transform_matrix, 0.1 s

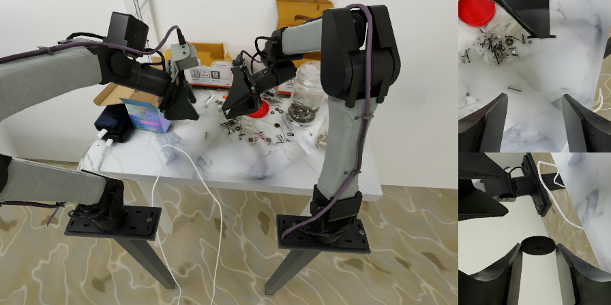R 261 -9 150, -30 88 -37, 22 -31 -92, 34. L 238 76 174, 25 -83 -50, -97 -25 -6, 55. Camera -217 -28 571, 62 2 -78, 5 -100 2
right matrix: 0.928 0.220 -0.302 0.261 0.360 -0.313 0.879 -0.009 0.099 -0.924 -0.370 0.150; gripper: 0.034
left matrix: 0.073 -0.966 0.247 0.238 -0.495 -0.250 -0.832 0.076 0.866 -0.062 -0.496 0.174; gripper: 0.055

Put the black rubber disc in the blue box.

right matrix: 0.927 0.222 -0.302 0.261 0.361 -0.313 0.878 -0.009 0.100 -0.923 -0.371 0.150; gripper: 0.029
left matrix: 0.015 -0.925 0.380 0.238 -0.354 -0.360 -0.863 0.047 0.935 -0.122 -0.333 0.191; gripper: 0.056
